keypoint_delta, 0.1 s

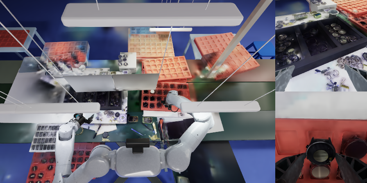R 290 1240 489, 0 99 15, -100 -1 5, 46. L -388 1110 359, 31 58 75, 93 -1 -38, 83. Camera 1315, 1 89 45, 100 -1 0

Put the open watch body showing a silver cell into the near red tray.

R500504500455500502545501498
